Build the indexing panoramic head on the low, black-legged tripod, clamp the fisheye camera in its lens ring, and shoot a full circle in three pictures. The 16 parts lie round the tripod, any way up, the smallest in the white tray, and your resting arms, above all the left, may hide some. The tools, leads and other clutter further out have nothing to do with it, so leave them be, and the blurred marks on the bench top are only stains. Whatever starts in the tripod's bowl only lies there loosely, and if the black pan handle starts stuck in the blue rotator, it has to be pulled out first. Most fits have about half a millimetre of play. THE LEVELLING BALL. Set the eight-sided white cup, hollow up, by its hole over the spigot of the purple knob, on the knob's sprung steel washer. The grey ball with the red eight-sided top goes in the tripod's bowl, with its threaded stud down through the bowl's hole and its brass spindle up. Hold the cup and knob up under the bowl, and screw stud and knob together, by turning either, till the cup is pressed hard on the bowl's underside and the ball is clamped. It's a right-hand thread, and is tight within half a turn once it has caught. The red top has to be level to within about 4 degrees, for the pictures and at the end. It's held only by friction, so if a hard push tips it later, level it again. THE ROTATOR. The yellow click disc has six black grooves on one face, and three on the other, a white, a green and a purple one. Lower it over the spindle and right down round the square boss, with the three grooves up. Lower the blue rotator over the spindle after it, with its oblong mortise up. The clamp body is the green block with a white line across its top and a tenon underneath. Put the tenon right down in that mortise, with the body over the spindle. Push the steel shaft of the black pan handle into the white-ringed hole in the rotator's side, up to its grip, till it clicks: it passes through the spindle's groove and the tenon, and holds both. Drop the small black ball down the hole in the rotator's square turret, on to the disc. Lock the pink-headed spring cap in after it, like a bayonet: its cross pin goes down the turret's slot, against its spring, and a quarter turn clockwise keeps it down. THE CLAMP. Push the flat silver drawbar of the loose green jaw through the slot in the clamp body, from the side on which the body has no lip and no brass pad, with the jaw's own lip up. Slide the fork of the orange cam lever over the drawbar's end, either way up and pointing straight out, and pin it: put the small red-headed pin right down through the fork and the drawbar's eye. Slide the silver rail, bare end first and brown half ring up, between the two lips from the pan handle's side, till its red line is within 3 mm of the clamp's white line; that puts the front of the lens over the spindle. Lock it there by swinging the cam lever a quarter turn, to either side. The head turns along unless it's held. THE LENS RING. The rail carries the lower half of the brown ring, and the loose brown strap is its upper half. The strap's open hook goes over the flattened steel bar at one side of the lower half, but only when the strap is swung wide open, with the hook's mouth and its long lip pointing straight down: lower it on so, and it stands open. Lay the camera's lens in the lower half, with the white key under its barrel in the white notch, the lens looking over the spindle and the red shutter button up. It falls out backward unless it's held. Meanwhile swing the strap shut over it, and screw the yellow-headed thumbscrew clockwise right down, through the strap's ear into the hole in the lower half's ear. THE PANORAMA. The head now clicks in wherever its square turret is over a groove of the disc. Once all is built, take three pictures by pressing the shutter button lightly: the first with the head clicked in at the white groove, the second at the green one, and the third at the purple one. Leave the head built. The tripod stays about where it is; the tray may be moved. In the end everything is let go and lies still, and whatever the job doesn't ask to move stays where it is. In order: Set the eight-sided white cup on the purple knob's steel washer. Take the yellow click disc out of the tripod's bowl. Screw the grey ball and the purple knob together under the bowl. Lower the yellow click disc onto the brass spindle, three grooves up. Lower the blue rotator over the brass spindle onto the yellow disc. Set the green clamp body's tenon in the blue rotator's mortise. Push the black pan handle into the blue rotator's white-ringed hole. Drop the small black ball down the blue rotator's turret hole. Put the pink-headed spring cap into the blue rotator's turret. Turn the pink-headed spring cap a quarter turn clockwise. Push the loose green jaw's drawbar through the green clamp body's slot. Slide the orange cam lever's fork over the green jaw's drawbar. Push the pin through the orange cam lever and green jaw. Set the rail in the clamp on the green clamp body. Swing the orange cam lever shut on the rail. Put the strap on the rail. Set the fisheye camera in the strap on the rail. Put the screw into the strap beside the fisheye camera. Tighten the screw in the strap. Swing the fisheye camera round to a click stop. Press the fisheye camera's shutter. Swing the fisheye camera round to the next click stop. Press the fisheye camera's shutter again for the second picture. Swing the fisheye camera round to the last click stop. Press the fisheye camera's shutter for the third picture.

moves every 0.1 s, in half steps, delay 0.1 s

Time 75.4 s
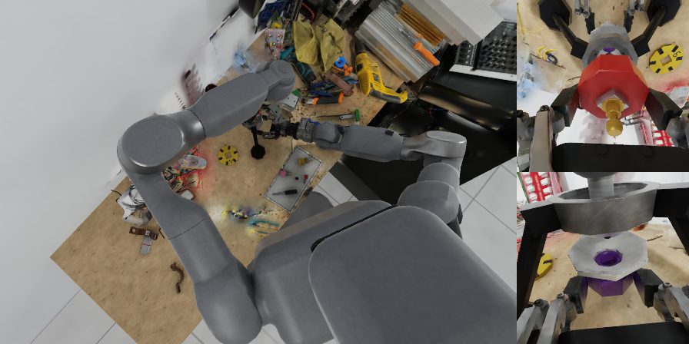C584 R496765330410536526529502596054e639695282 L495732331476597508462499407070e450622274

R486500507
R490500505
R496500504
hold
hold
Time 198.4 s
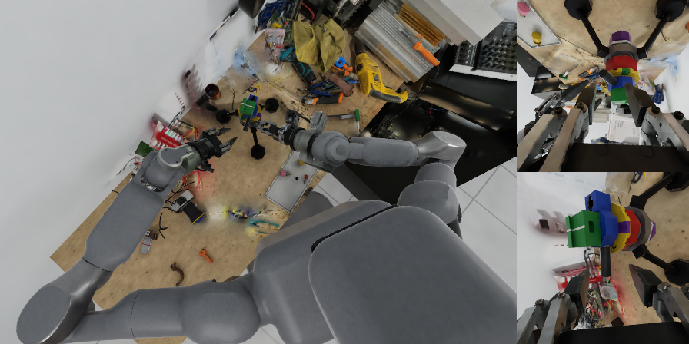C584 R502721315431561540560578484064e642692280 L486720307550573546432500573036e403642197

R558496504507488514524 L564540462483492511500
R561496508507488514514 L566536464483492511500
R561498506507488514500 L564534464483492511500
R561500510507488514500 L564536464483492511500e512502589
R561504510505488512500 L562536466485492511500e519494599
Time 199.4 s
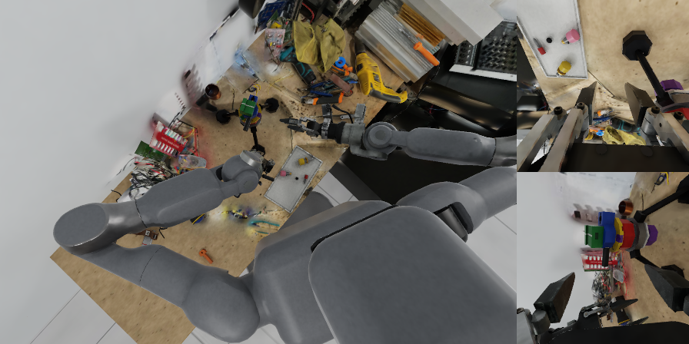C584 R523716315410535527538593504088e669649271 L513739290526592529418505558036e413647237

R520500505502494504500 L544538473483492515500
R514504507 L548538475485490515500
R506506504 L554540472485490513500
R502502502 L556540468483490511500e588518580
L552540470483488513500e587526568
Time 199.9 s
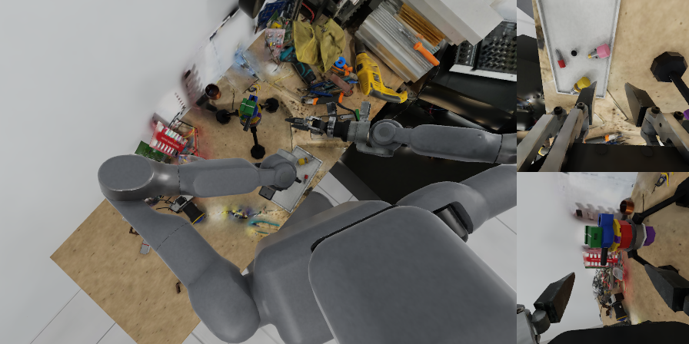C584 R526716315409533524535593506088e669644272 L528749281512598514413504549036e433647264

L547538477485490513500
L545532479487492509500
L533522488492494507500
L525520490494494504500
L519520491494494504500e529534508
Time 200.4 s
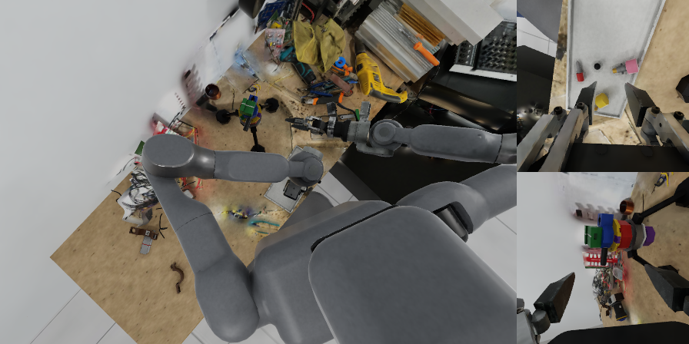C584 R526716315409533524535593506088e669644272 L537755276503600505410501543036e449653274

L515520491494496504500e524534504
L517516491494498502500
L514512495
L510510497498498502500
L506508496
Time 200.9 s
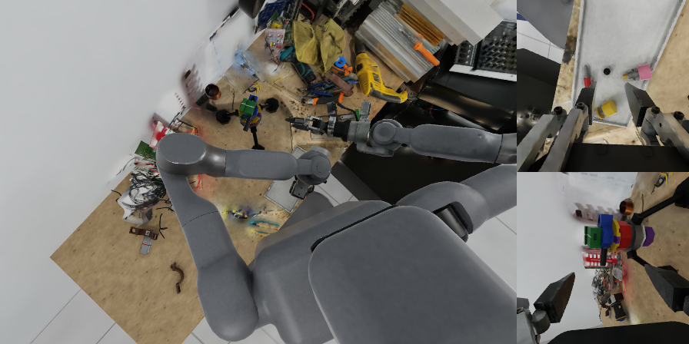C584 R526716316409533524536593506088e669644272 L541759275501600502409500541036e454658276

L504510496498498502500
L502514496
L502514496
L502510498
L502504498
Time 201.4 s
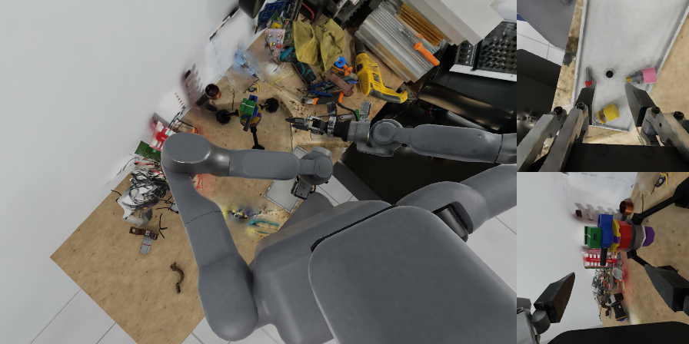C584 R526716316409533524536593506088e669644272 L542762274499600501408499540036e456660276

hold
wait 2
L502508498
L502516500
L500522500
L500524500
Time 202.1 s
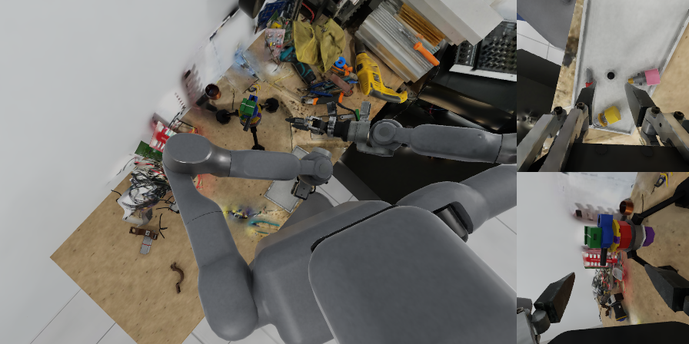C584 R526716316409533524536593506088e669644272 L542764274500600501408499540036e456661276

L500520498e497528490
L500516500e497530490
L500512500
L500510502
L500512502
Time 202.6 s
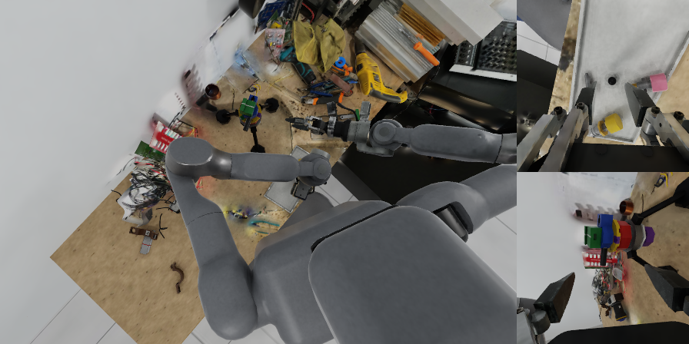C584 R526716316409533524536593506088e669644272 L542768274500600501408499540036e456666275

L498514500
L498510500
L500506500e497516492
Le498514494
hold
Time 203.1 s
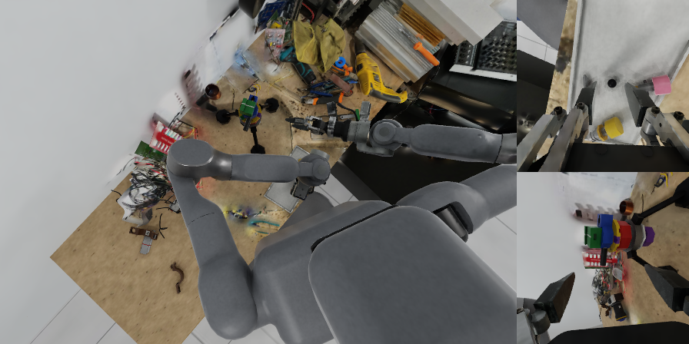C584 R526716316409533524536593506088e669644272 L542770274499600501408499540036e456668274

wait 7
L498502500
L498506500
L498510500
L498512498
L498508498
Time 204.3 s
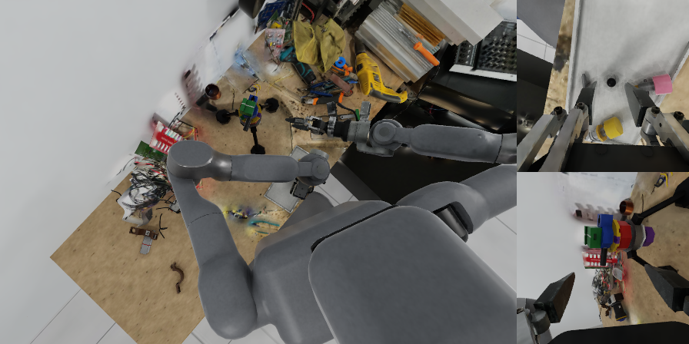C584 R526716316409533524536593506088e669644272 L542771275500600501408499540036e456669273

L500504496
hold
hold
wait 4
L500500500498500500463
L500500500498500500463
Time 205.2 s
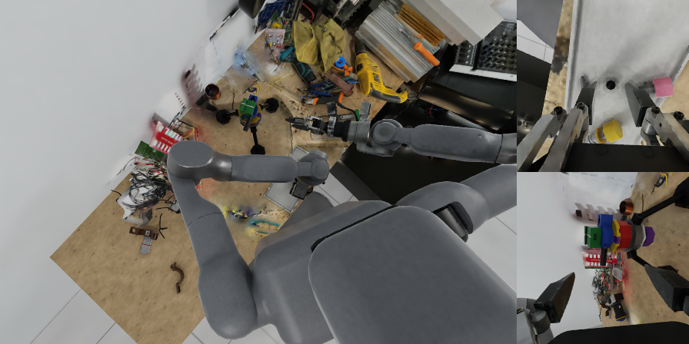C584 R526716316409533524536593506088e669644272 L542772274499600500408499540026e456669273

L500500502500500500474
L500498502500500500490
L500498502500500500490
L500498502500500500490
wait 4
L500490502
L500482500
L498458506
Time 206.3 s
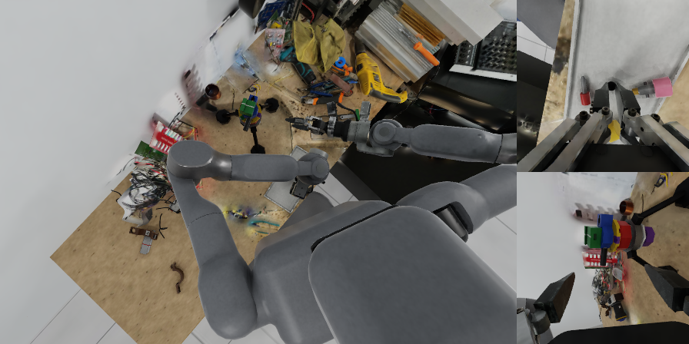C584 R526716316409533524536593506088e669644272 L542771274499600500408500540011e456668273

L495438510500498500490
L487416523502494500490
L482404527502492500490
L480396535502492500490
L480394537502492500490e478396507
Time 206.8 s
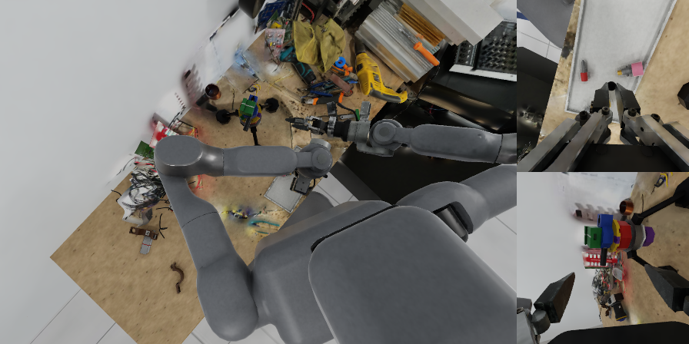C584 R526716316409533524536593506088e669644272 L538750278499600498406500535011e451655275

L481394539504492500490e482384503
L477394544504492500490
L475396544504492500490
L473398548504490500490e481396481
L470402554502488500490e484390477
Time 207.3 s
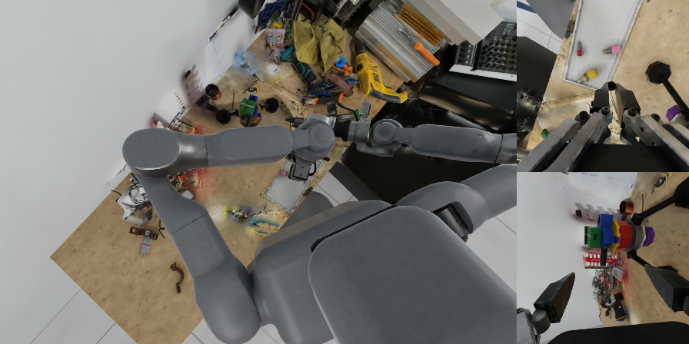C584 R526716316409533524536593506088e669644272 L533724286500600498404501528011e446632273

L462406563504486502490
L458416567504484502490
L458422569502484502490e490424471
L456446569502482500490e496432474
L455468571502482502490
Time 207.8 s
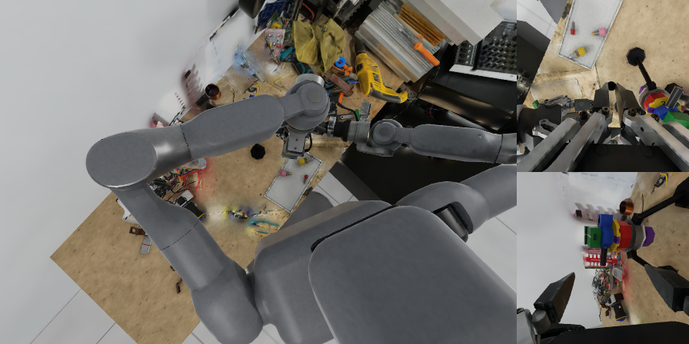C584 R526716316409533524536593506088e669644272 L525706299500600499402500518011e444615268

L458484557500484502490
L460498557500484502490e505476492
L456512559500484500490e508478495
L454516561500484502490
L456524561500484502490
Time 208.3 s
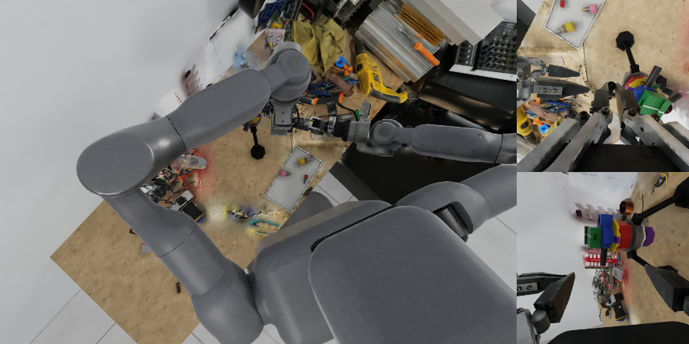C584 R526716316409533524536593506088e669644272 L515704315500600499400500503011e444609266

L460530559498484502490
L460536555498484500490
L458534557500484500490
L460532555500484500490e509516511
L465526548498486502490e513510513
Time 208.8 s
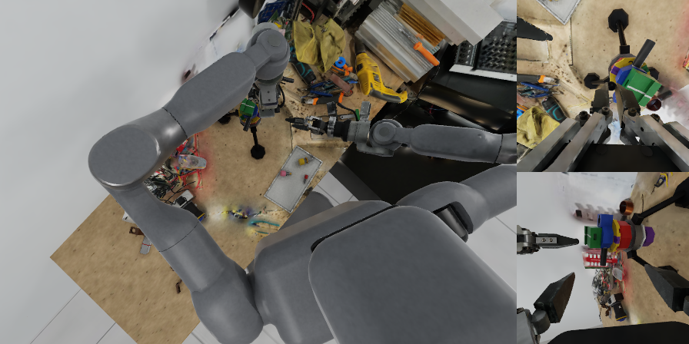C584 R526716316409533524536593506088e669644272 L506711329500600498400500490011e444613268

L472520536498490502490
L478518528500492500490
L479520521500494500490
L483518517498494502490
L487516515
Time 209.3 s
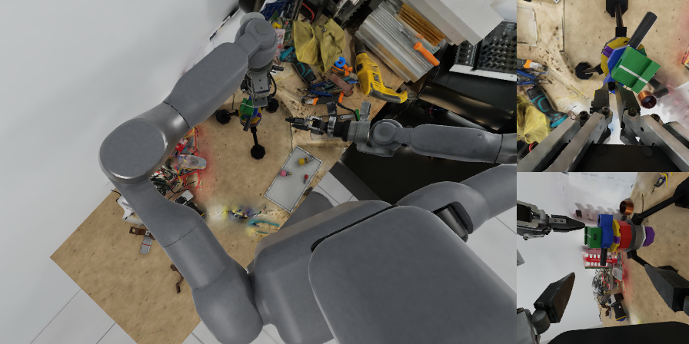C584 R526716316409533524536593506088e669644272 L501715336499600498401499484011e446616270

L489512511500496500490
L487512509
L488510507
L492512507
L492514505498498502490
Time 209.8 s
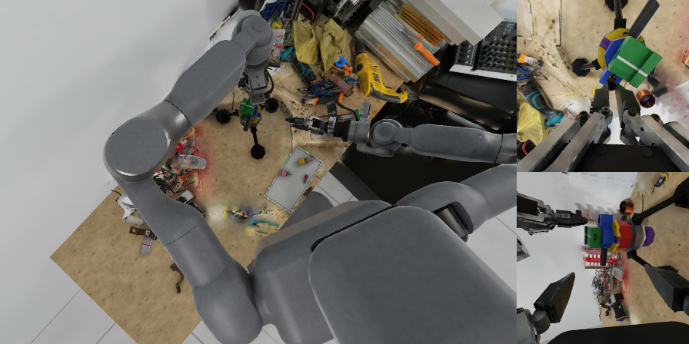C584 R526716316409533524536593506088e669644272 L499716339500600498402499482011e447617271

L494516502
L494512500
L494508500
L496506500
L496504498
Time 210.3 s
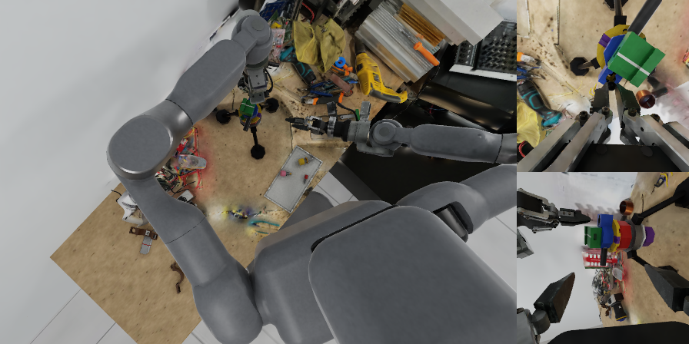C584 R526716316409533524536593506088e669644272 L499718340499600497402499481011e448618272

L496504498
L496504498
L496504498
L496504498
L496504498
L496504498
L498504498
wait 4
L500504500
L500510502
L500510502
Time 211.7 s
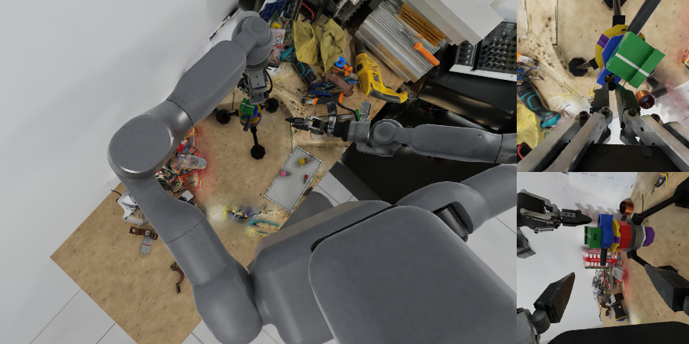C584 R526716316409533524536593506088e669644272 L498719339498600497402498482011e448619272

L502510502
L502510502500502500490
L502510500
L502508500
L504508502
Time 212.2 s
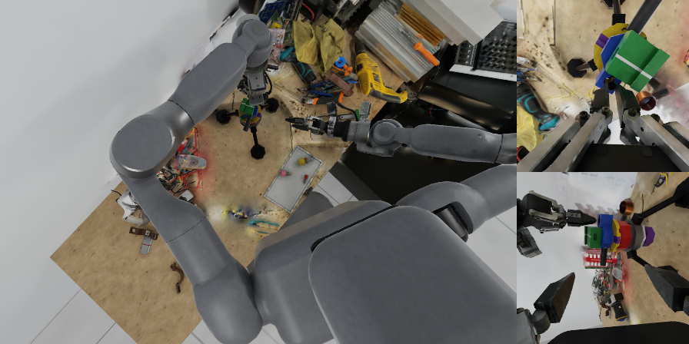C584 R526716316409533524536593506088e669644272 L498721339498600497402498482011e448620272

L504508500
L502506500
hold
hold
hold
